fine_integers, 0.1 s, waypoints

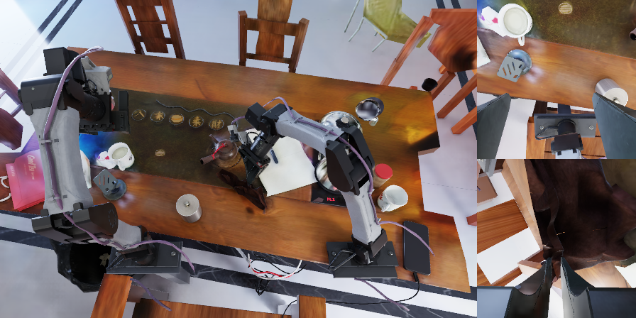R 223 10 99, -45 55 -70, 52 -47 -71, 9. L 270 384 320, 48 1 -88, 1 -100 0, 87. Camera -155 37 915, 49 1 -87, 0 -100 -1
22332,988,9943,-21811,-9084,2826,904,26964,38395,32034,-30427,-189,-7704,8700

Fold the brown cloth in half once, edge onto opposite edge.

23623,685,10996,-21196,-9068,2716,464,26986,38397,32065,-30416,-184,-7734,8700
